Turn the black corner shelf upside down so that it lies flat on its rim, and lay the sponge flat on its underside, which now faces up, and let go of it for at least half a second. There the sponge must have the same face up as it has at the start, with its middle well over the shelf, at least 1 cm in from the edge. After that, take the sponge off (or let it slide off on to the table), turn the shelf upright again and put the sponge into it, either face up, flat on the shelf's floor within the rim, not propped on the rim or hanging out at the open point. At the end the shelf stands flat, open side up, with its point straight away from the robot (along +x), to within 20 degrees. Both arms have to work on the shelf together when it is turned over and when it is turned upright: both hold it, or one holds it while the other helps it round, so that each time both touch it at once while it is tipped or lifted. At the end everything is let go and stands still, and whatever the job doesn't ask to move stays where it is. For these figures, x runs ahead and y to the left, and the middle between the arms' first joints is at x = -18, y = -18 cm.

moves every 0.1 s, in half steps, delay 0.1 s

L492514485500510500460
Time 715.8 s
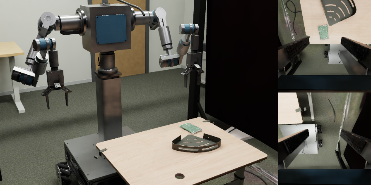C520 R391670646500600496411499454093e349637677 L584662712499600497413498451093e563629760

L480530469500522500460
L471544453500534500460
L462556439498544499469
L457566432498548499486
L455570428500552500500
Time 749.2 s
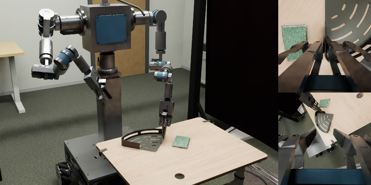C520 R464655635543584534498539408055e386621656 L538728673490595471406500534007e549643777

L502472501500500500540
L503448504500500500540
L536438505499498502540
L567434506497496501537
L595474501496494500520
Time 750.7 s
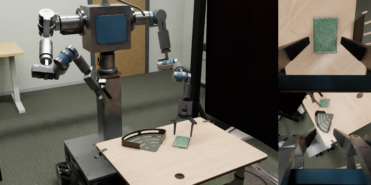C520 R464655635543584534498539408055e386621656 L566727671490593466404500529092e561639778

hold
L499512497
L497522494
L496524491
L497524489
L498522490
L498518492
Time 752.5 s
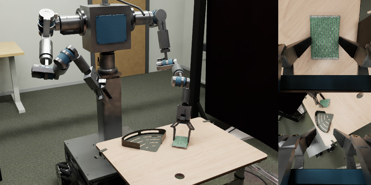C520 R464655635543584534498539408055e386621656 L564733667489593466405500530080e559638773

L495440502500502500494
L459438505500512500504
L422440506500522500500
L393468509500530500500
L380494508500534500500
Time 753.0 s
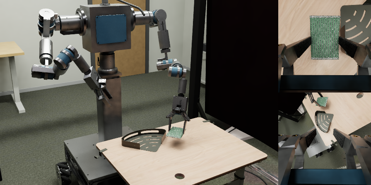C520 R464655635543584534498539408055e386621656 L553718668486593467409501541080e559639774

L374502512500536500500
L374500510500536500500
L384510508500532500500
L392518508500530500500
L426540506502520501500
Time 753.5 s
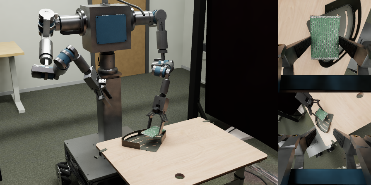C520 R464655635543584534498539408055e386621656 L523718670477593473425501566080e553640771

L462558503502510501500
L487550500
L496538500
L498522499
L499510497
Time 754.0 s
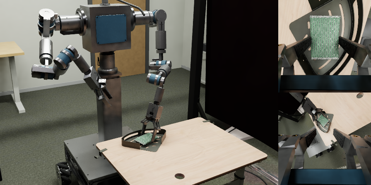C520 R464655635543584534498539408055e386621656 L513731671474594477432500574080e549640769

L500504500
Le511498501
Le511498501
hold
hold
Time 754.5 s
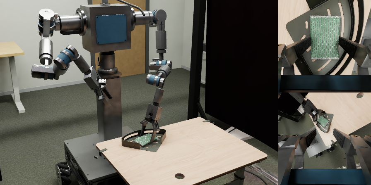C520 R464655635543584534498539408055e386621656 L512732671474594477433500574080e549640768

L500500500498500499515
L500500500500500500515
L500476500500500500511
L502452501
L508428511
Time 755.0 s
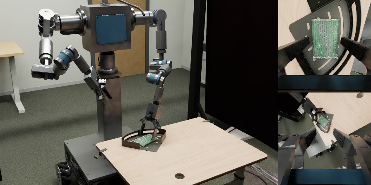C520 R464655635543584534498539408055e386621656 L512728671474593476432500574093e550640769

L511410517
L520408531
L529414543
L530428541
L530444541
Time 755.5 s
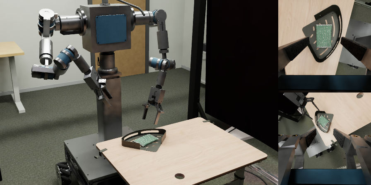C520 R464655635543584534498539408055e386621656 L517705678474593475433501574093e556640773

L521460532
L518472526
L509484514
L503498504
hold
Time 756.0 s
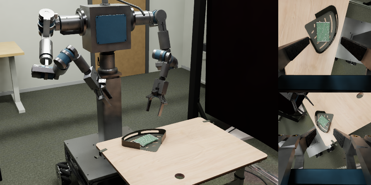C520 R464655635543584534498539408055e386621656 L521697684474593475433501574093e560640777

hold
hold
hold
hold
hold
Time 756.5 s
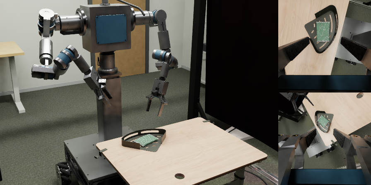C520 R464655635543584534498539408055e386621656 L521697684474594476433501574093e560640777

hold
hold
hold
hold
hold
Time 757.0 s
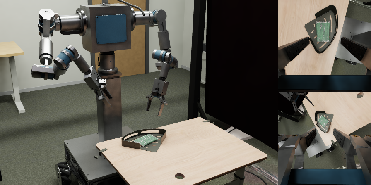C520 R464655635543584534498539408055e386621656 L521697684474594476433501574093e560640777

hold
hold
hold
hold
hold
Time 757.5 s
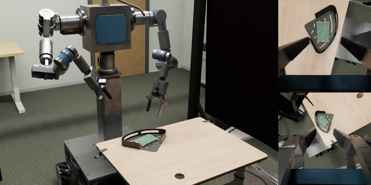C520 R464655635543584534498539408055e386621656 L521697684474594476433501574093e560640777

done
